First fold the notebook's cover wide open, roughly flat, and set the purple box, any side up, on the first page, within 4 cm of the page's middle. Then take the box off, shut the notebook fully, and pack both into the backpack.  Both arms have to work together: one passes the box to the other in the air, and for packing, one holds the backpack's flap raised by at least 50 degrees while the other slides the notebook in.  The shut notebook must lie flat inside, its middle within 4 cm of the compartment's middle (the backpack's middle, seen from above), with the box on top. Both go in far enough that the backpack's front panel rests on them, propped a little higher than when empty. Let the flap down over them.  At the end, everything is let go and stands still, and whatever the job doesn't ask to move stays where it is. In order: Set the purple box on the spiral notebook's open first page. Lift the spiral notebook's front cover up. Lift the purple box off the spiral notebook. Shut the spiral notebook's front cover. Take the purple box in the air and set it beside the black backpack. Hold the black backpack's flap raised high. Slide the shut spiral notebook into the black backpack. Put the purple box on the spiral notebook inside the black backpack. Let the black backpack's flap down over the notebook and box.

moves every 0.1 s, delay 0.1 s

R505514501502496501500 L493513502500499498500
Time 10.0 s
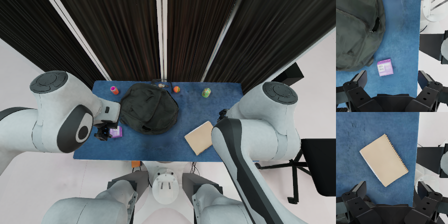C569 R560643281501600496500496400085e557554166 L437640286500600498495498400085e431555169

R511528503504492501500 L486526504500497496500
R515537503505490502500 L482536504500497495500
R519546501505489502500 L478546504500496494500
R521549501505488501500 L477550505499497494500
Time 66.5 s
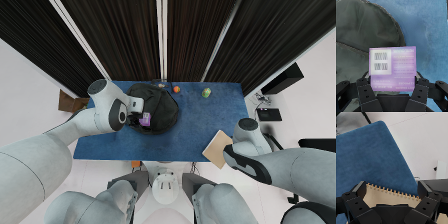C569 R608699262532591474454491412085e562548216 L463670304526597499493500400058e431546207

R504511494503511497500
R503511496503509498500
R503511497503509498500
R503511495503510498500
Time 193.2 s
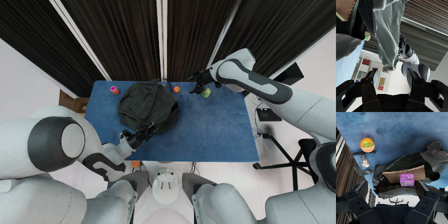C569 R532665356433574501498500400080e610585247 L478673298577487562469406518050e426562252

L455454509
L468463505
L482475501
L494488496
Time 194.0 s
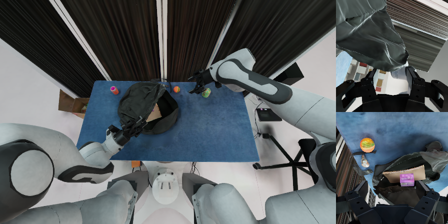C569 R532665356433574501498500400080e610585247 L467661301576485563469406516050e424553237

L499503497
L499503497
L499503497
L499503497
L499503497
L500501498
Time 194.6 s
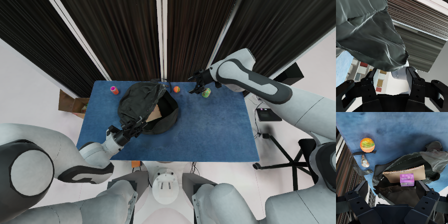C569 R532665356433574501498500400080e610585247 L467661300576486563469406517050e424553237

hold
hold
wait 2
L505501502
L510504504
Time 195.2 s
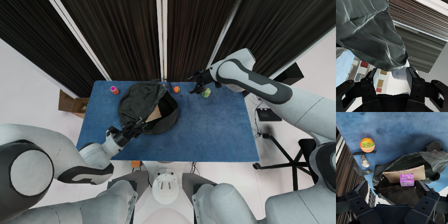C569 R532665356433574501498500400080e610585247 L467662300576487564470406517050e424553237

L516509504
L520514503
L523521501
L523528499
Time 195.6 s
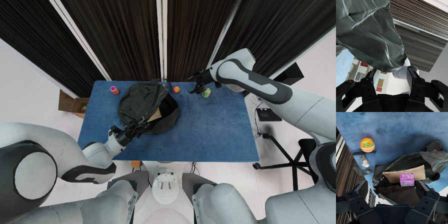C569 R532665356433574501498500400080e610585247 L471662300577487563470406517050e425553238

L520533499
L518535500
L515535502
L513534504
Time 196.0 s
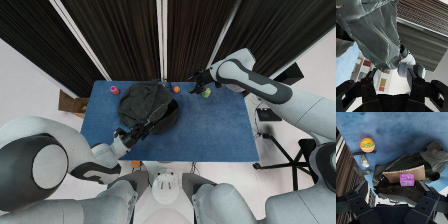C569 R532665356433574501498500400080e610585247 L477668297577489563472406518050e427557245

L510530501502501498500
L507527497502503498500
L505521489502506498500
L503516481502509498500
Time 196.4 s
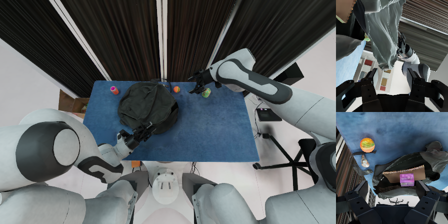C569 R532665356433574501498500400080e610585247 L479673296578489561472406519050e427561251

L500509478502511498500
L498504478502511498500
L498491482502511497500
L499480485501512498500
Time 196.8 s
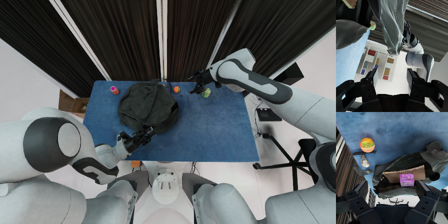C569 R532665356433574501498500400080e610585247 L480674288585489552475406522050e425562253

L499468487501513498500
L499458489501514498500
L499466494501510499500
L499477496501505500500
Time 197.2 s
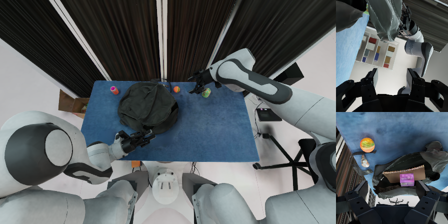C569 R532665356433574501499500400080e610585247 L479666284591487539476406525050e425558246

L500489496
L501497495
L500501496
L500502497
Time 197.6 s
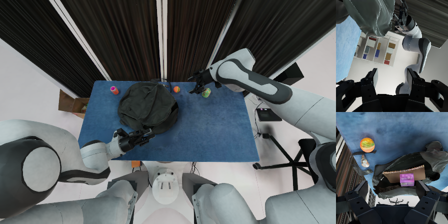C569 R532665356433574501499500400080e610585247 L479663284592487537477406524050e426554239

L499502498
L499502499
L499502499
L499502499
L499502499
L499502499
L499501499
hold
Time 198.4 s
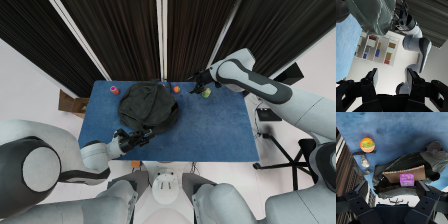C569 R532665356433574501498500400080e610585247 L480663283592487537477406524050e426554239

L499502500
L498501500
L498501500
L498502501
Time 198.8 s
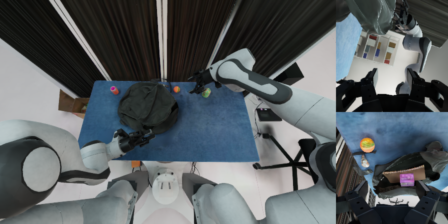C569 R532665356433574501498500400080e610585247 L480663283592487537477406524050e426554239

L498502501
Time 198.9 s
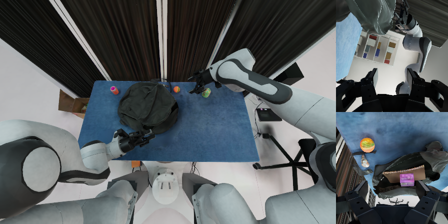C569 R532665356433574501498500400080e610585247 L480663283592487537477406524050e426554239

done
